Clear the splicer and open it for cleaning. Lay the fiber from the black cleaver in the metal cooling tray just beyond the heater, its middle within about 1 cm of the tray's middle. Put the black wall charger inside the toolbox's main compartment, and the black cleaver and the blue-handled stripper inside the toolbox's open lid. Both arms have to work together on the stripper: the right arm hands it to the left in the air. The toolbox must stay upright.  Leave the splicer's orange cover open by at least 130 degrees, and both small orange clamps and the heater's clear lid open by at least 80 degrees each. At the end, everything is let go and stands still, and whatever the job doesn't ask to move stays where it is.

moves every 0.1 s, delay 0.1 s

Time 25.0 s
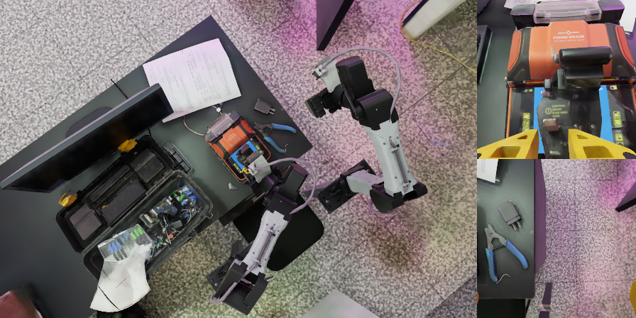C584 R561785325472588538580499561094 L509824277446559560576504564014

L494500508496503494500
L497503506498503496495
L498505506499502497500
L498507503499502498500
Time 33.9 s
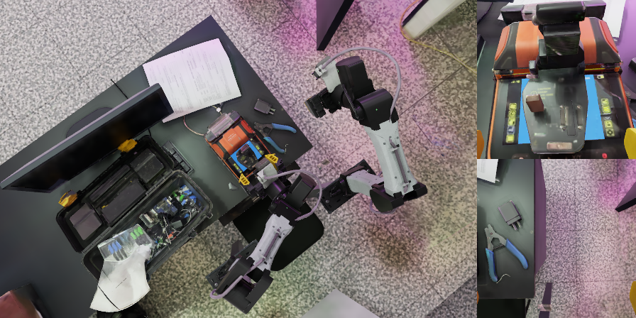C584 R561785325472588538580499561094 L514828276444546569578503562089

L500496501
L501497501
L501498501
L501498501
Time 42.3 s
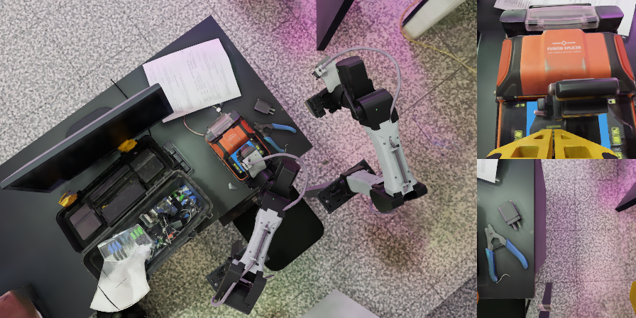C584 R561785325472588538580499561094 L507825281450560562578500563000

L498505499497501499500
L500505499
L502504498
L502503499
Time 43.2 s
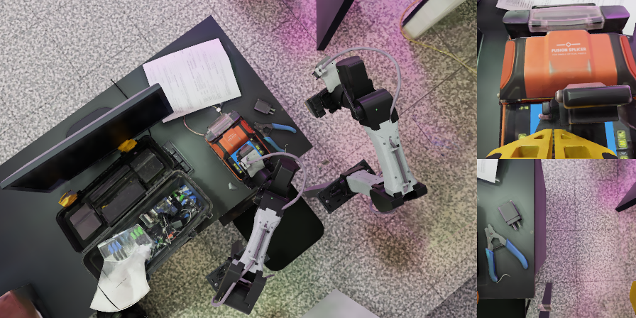C584 R561785325472588538580499561094 L506826281450562561578501562000

hold
L498491503504498502500
L497489503504498502500
L497489503504498502500
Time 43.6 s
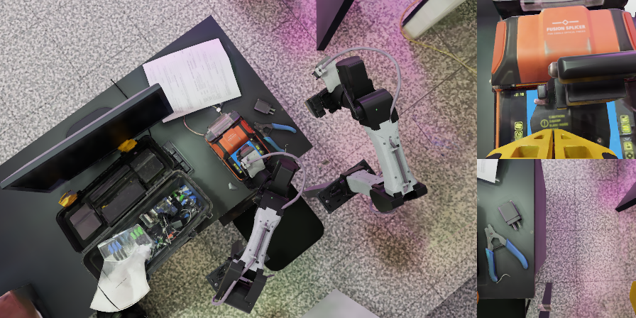C584 R561785325472588538580499561094 L507829280452565559579503561000

L498490503504498502500
L499491503504498501500
L500492503503499500500
L501493503
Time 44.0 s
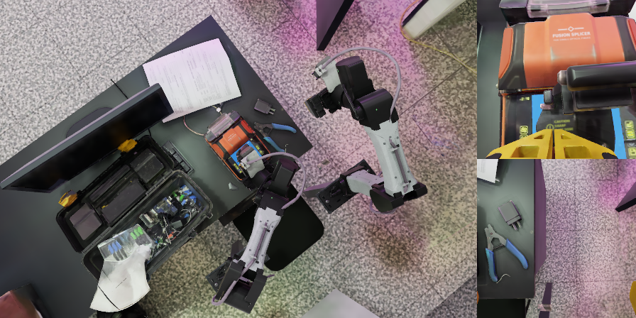C584 R561785325472588538580499561094 L506828280450563559578504562000

L502494503
L502494503
L502495503
L501496502
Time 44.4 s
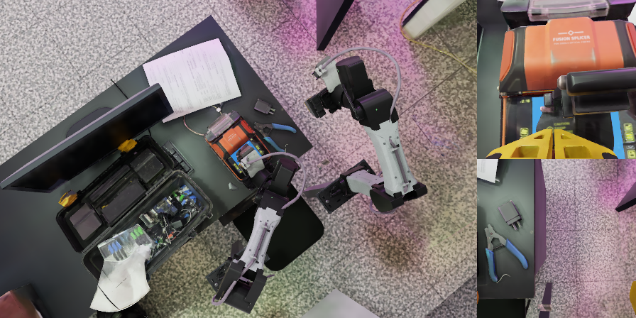C584 R561785325472588538580499561094 L506828280450563559578504562000

L501497501
L501498501
hold
hold
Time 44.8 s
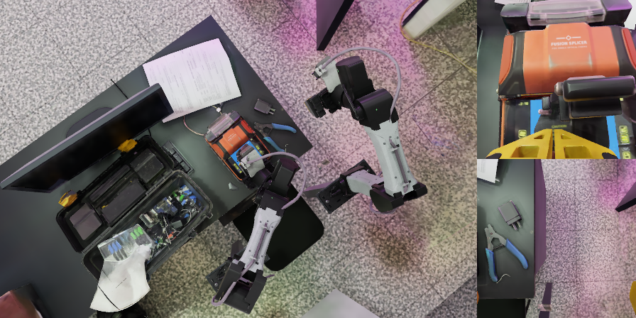C584 R561785325472588538580499561094 L506827281450562560578502562000

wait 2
L501502498
L502504497
L502506496
L502508495
L503509493
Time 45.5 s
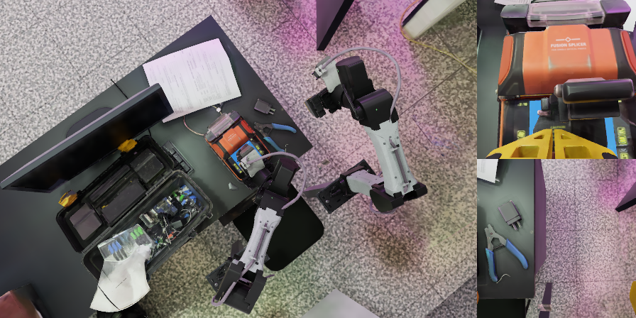C584 R561785325472588538580499561094 L506826281450562561578501563000

L503511492
L502513491
L500514490
L499515489497500503500
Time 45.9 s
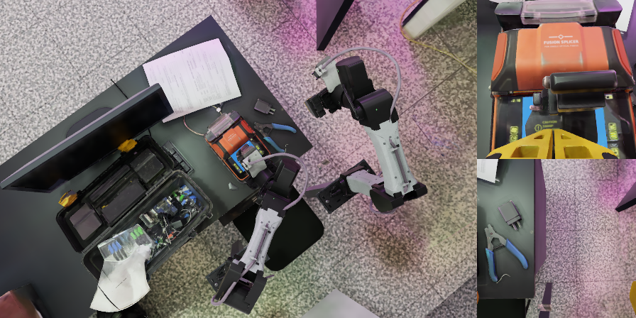C584 R561785325472588538580499561094 L508826281452562562578499563000

L499515489497500503500
L498514490497500503500
L497513491497499503500
L496512491497500503500
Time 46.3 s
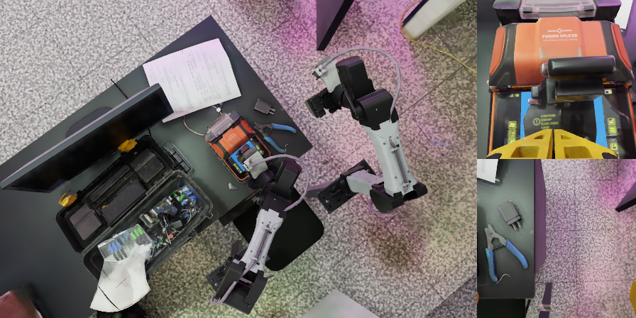C584 R561785325472588538580499561094 L509827280452562562578498563000

L497512491497500503500
L497513491496500503500
L497509493497500502500
L498506496
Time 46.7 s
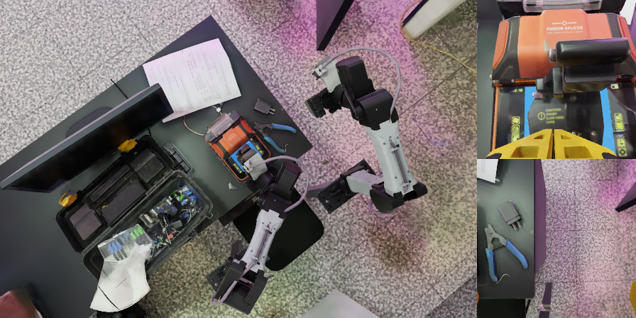C584 R561785325472588538580499561094 L509829279451562561578500563000

L498505497
L499503499
L500502499
hold
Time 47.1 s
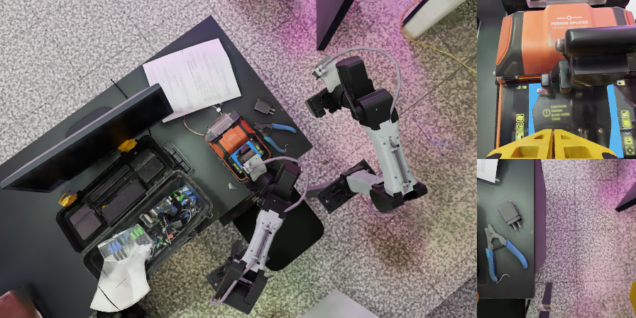C584 R561785325472588538580499561094 L508830278450562560578501563000

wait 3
L500500500
L500498500
L501495500
L502492500
L505486500502500500514
L507480501504500499508
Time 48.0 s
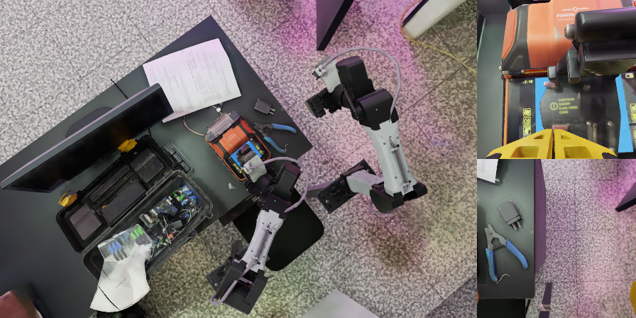C584 R561785325472588538580499561094 L508831276449563558578505563002

L509480503507500500521
L510479506511500500515
L509481507512499501528
L507484506512499502520
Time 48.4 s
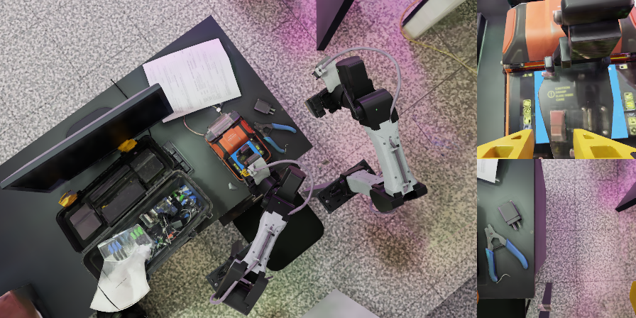C584 R561785325472588538580499561094 L510829275448561560579506561029

L505488504511498503528
L504493501510498505519
L503496500509498505527
L503498500508498505519
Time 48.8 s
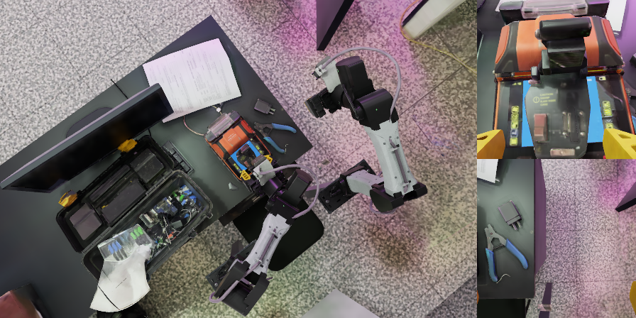C584 R561785325472588538580499561094 L513826276447553566579502562067

L501499500506498505518
L501499500505498505510
L500499501504499503505
L499499501503499502500
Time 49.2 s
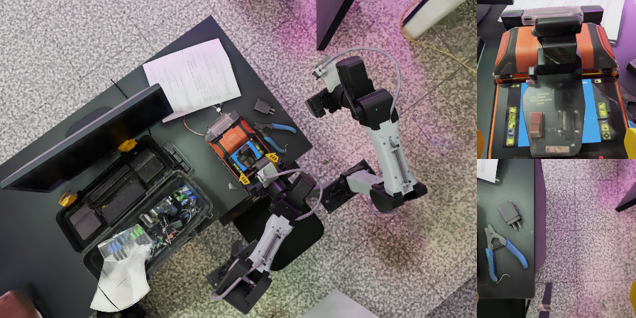C584 R561785325472588538580499561094 L514826276444546569578502562090

L498499501
hold
hold
hold
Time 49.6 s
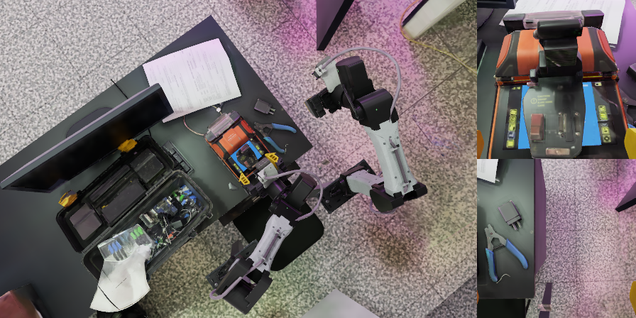C584 R561785325472588538580499561094 L514826276443544569578502563090

hold
hold
L497504503
L494508507
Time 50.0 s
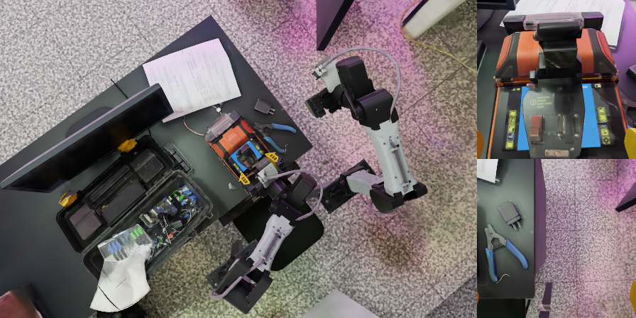C584 R561785325472588538580499561094 L514826276443544570578501563090

L490513510
L487516511496499501500
L488514508495500501500
L491512508496501500500
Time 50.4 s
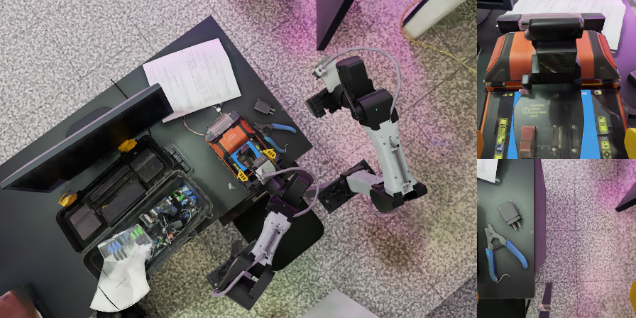C584 R561785325472588538580499561094 L512829280443542570577500564090

L492509508497501500500
L493509506496501500500
L493508505496501500493
L494507506497501500493
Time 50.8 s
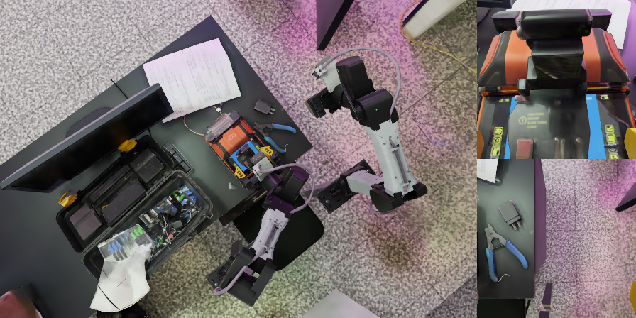C584 R561785325472588538580499561094 L510831282442543570577500564088

L493507507
L493508506497501500500
L493508506497501499500
L495507504497501499500
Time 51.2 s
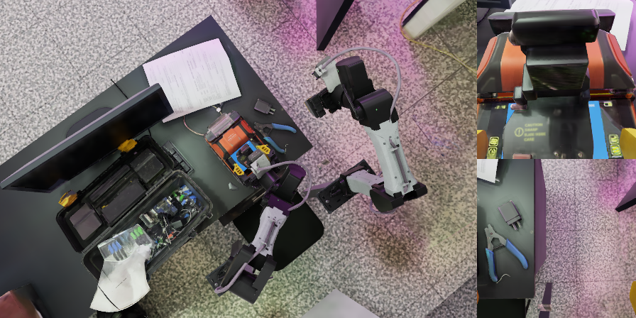C584 R561785325472588538580499561094 L509832284442542570577501564084

L497505503497501499500
L498504502
L498503502
L498503502
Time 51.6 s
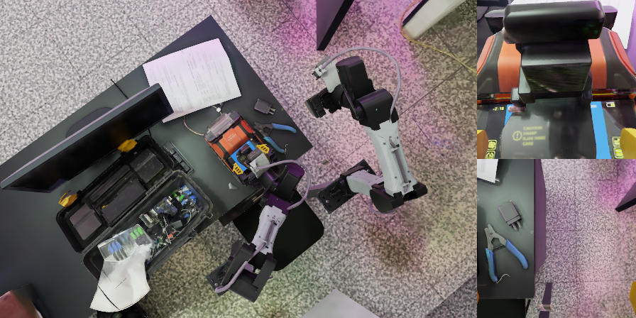C584 R561785325472588538580499561094 L508833284442543569577501564084

L497503502
L498502502
hold
L501500501500501500460
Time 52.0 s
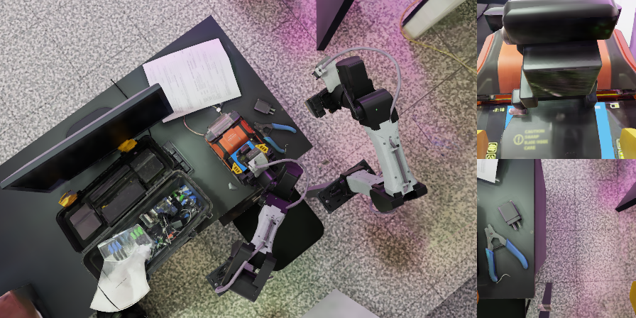C584 R561785325472588538580499561094 L508834284443544569577502563084

L500499500500500500460
L500500500500500500460
L501500500500500500460
L501500500500500500460
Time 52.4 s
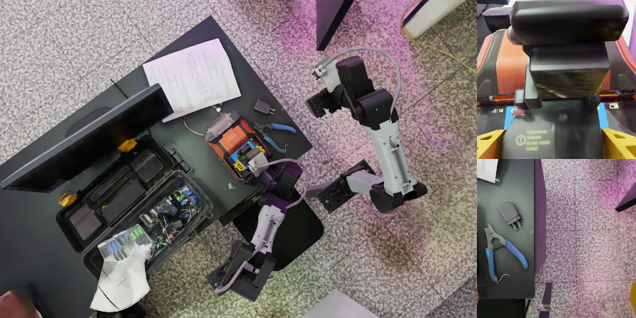C584 R561785325472588538580499561094 L508834285443544569577502563057

L501500500500500500460
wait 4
L502494501502500499490
L504489502503500498490
L507478500504500497490
L509467499505500497490
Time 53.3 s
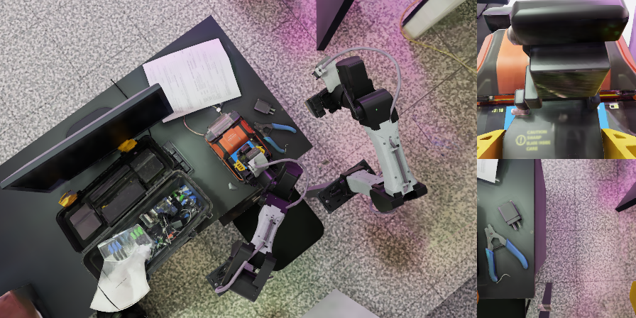C584 R561785325472588538580499561094 L508834284443545568577502563057

L507446495505499495490
L505425495505497492490
L506429503511497490490
L490432507512496488490
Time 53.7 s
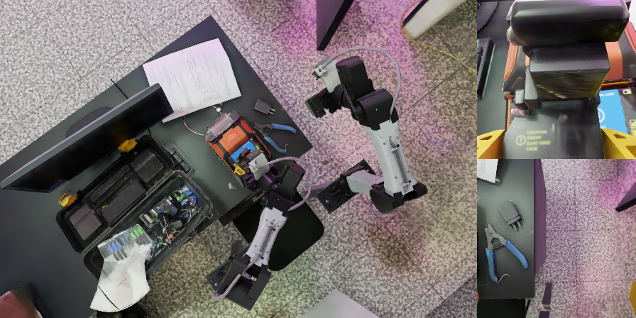C584 R561785325472588538580499561094 L507825280442552563577510563057

L470443501504496490490
L458454500501496492490
L457460504503498494490
L460471503500501496490
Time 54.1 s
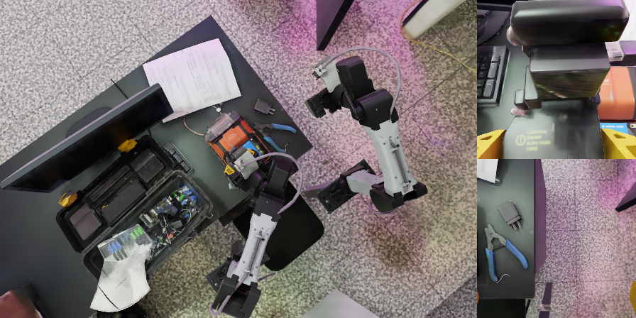C584 R561785325472588538580499561094 L498815279444559558574504567057

L472477503500503498490
L472476505501503498490
L468474506502503497490
L459471507503501497490
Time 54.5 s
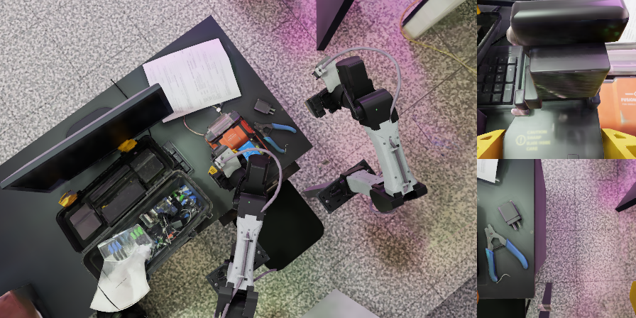C584 R561785325472588538580499561094 L486816278446566552573506568057

L472470508505502498490
L474470509505504499490
L470471510504504498490
L459472510503502498490
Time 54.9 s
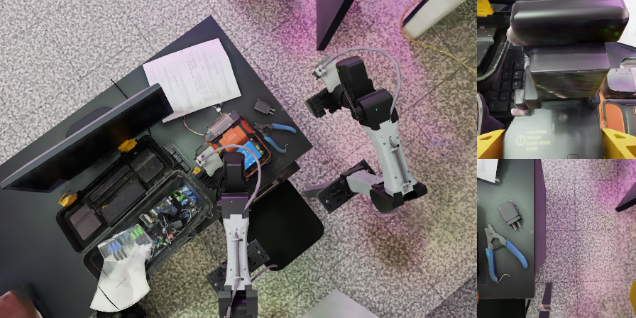C584 R561785325472588538580499561094 L475815277449571548573506568057

L471474510504502499490
L472478510502503499490
L469478510502504499490
L458476511502502499490
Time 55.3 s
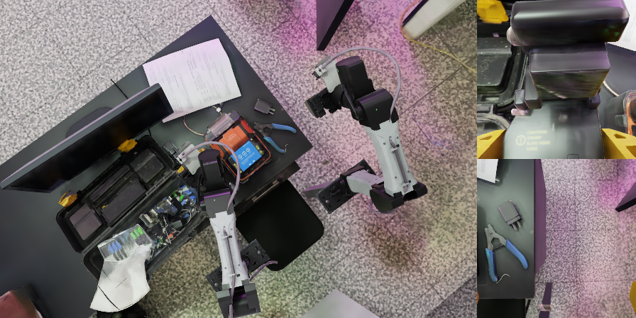C584 R561785325472588538580499561094 L464814278452575545572505569057

L470476510503503500490
L471477510503504500490
L467478510502504499490
L457478510501502499490
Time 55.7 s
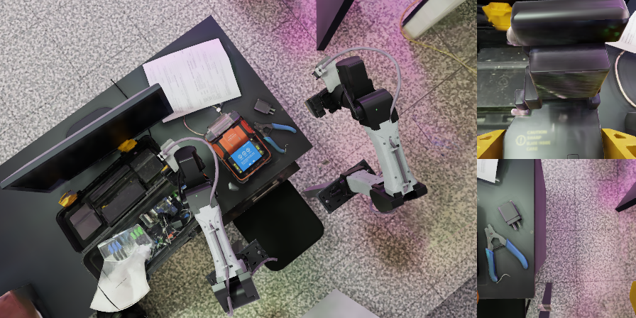C584 R561785325472588538580499561094 L453814278455579541572505569057

L469478509503502501490
L471483509503503501490
L468487509502503500490
L460490509501502500490
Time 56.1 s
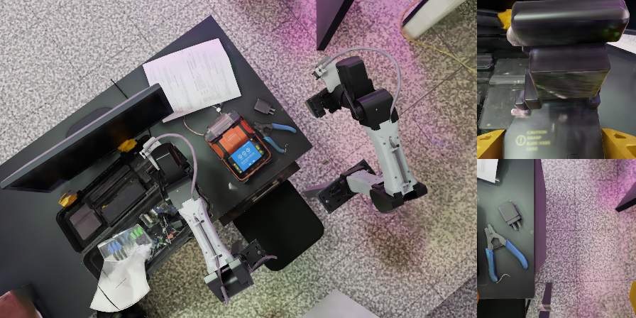C584 R561785325472588538580499561094 L442815279458583537572505569057

L470489507
L478491507502503501490
L482490508503503502490
L481492509504502502490
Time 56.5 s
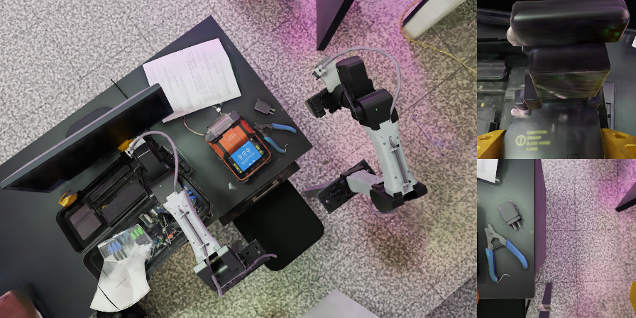C584 R561785325472588538580499561094 L434820278461586532572506569057

L482492507504501502490
L482488508505501503490
L483485510506501504490
L486481511506501505490
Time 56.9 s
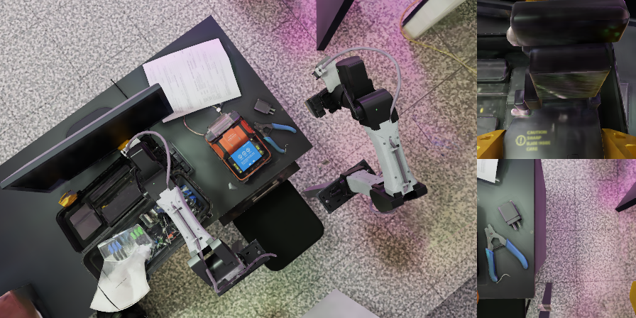C584 R561785325472588538580499561094 L431825277464589529572506569057

L487481510506501504490
L486481510506501504490
L485482510506500504490
L484483510506500504490
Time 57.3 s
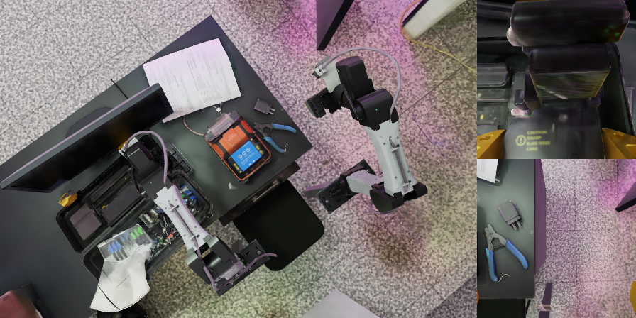C584 R561785325472588538580499561094 L429827278465589529572506569057

L486482510506500505490
L488480510507501505490
L490478509507501505490
L490478508506501505490
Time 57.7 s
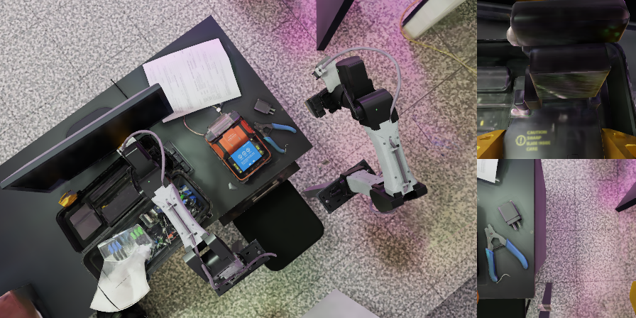C584 R561785325472588538580499561094 L428828278465589529572506569057

L491478508506500505490
L491478508506500505490
L492480507506500504490
L495485504504500503490
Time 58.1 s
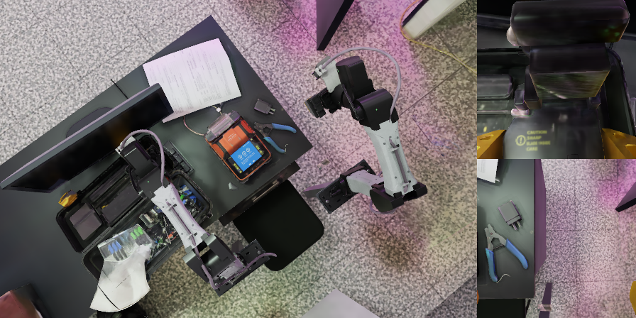C584 R561785325472588538580499561094 L426826280463588531572506569057

L498489502502500502490
L500492501
L500493501
L501495500
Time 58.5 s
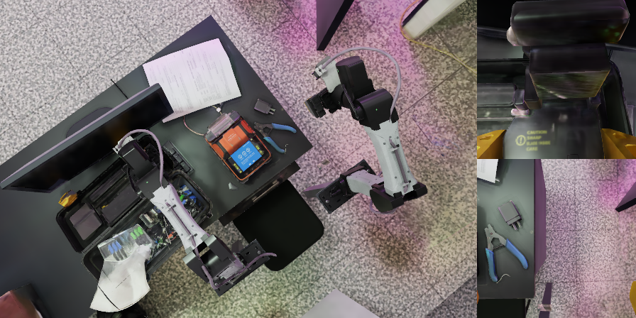C584 R561785325472588538580499561094 L425824280462586533572506569057

L501495500
L501495500
L501495500
L501497500
hold
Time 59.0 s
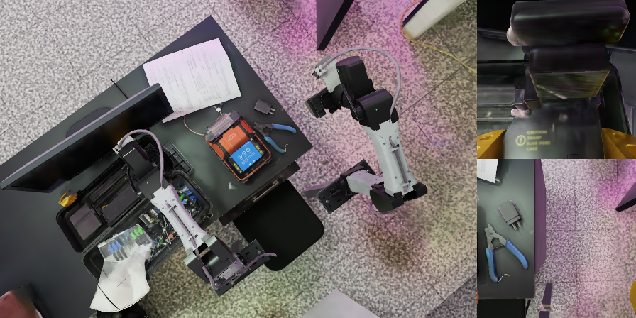C584 R561785325472588538580499561094 L425823280461586533572506569057

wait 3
L502506499499501499490
L502512498499500498490
L503519496497500497490
L504525495496500496490
L504528494495500495490
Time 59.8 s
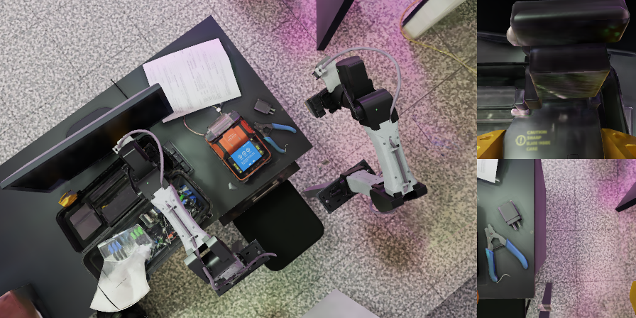C584 R561785325472588538580499561094 L425822281461585534572506569057

L505532492495500495490
L506535491495500495490
L506534491495500495490
L506532491495500495490
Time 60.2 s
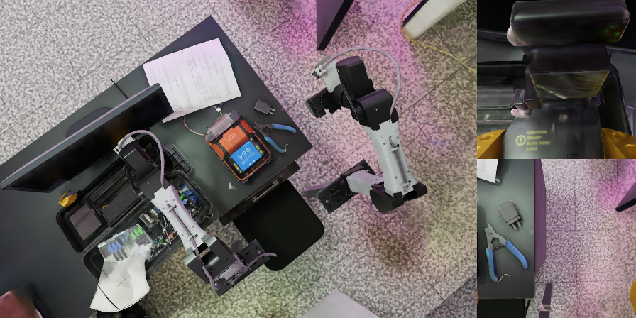C584 R561785325472588538580499561094 L425825280461586534572505569057

L506530491496500496490
L506531490496500496490
L507530489495500495490
L506527490496500496490
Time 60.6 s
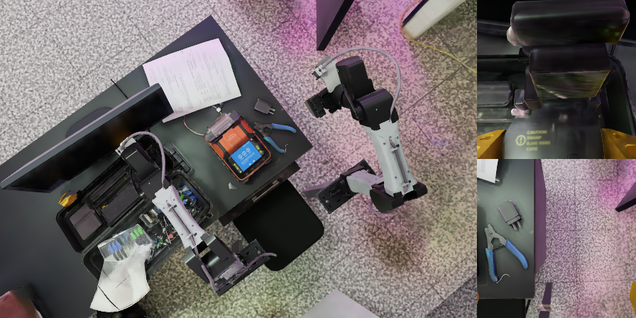C584 R561785325472588538580499561094 L426828280462586534572505569057

L505524491496500496490
L505522491496500496490
L505520492496500496490
L505520492496500496490
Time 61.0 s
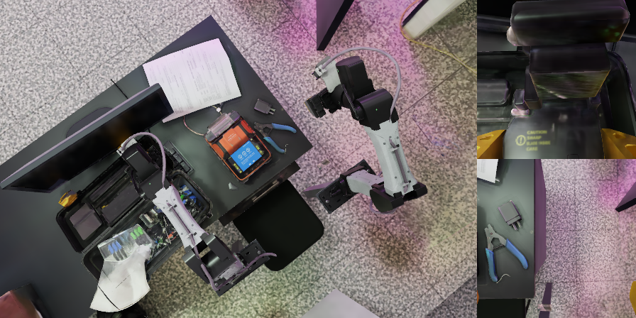C584 R561785325472588538580499561094 L426829280462586534572505569057

L505520491496500496490
L505520491496500496490
L503517493497499497490
L501512496
L499508498499499499518
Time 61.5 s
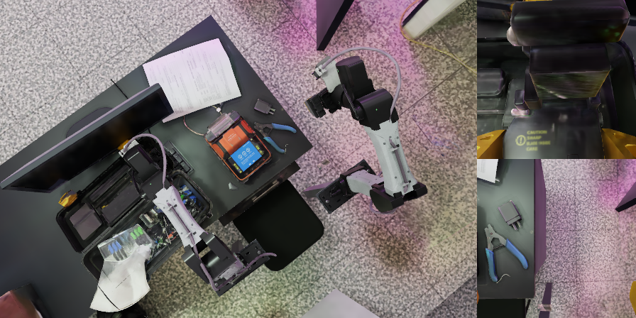C584 R561785325472588538580499561094 L427833278464588532573505569057

L499506498499499499518
L499505499499499499516
L501506498
L502506499
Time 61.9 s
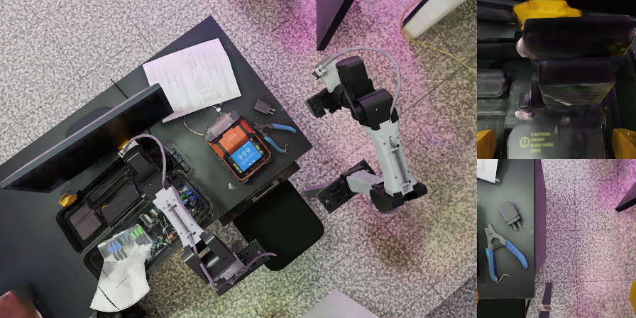C584 R561785325472588538580499561094 L427833278463587532572505569074

L502506499
L501506499
L501506499
L501505499
L501502499
hold
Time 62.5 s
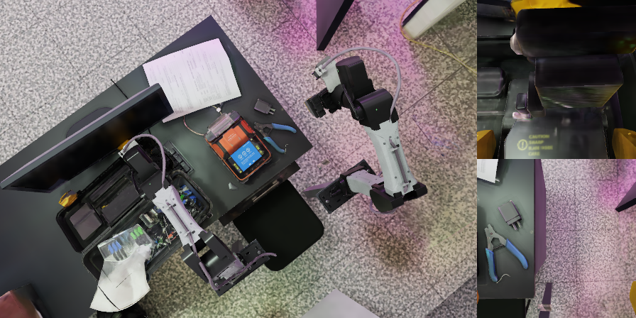C584 R561785325472588538580499561094 L427834278464588531572505569074

hold
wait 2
L500495501502501503500
L499489503505501505500
L500475503507501506500
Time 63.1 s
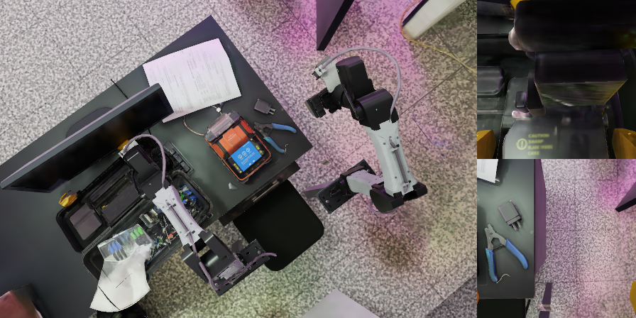C584 R561785325472588538580499561094 L427835278464588531572505569074

L501458504508501507500
L505444503508501507500
L510437503506501506500
L509433505506501506500
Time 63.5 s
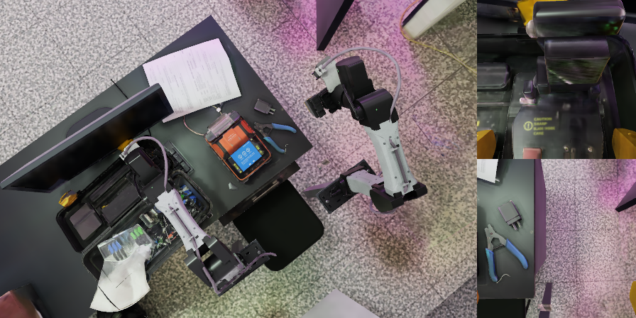C584 R561785325472588538580499561094 L428830276463587532572505569074

R505502501500501500495 L519439512506501506500
R510503501500502500495 L529450515506500505500
R514505501 L536459516505500503500
R518507500500502501491 L536469518505498503500
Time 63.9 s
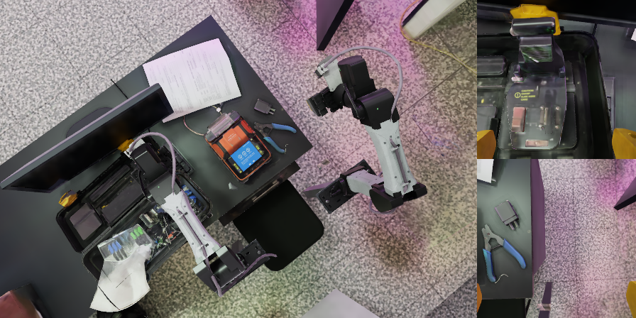C584 R563785325473589538581499559090 L436819277465588532573505568074

R521507500501502501491 L534473521507497504500
R522507500501501501495 L535477523508497505500
R514505499 L523478516507497504500
R513505499501499502490 L523480515507496504500
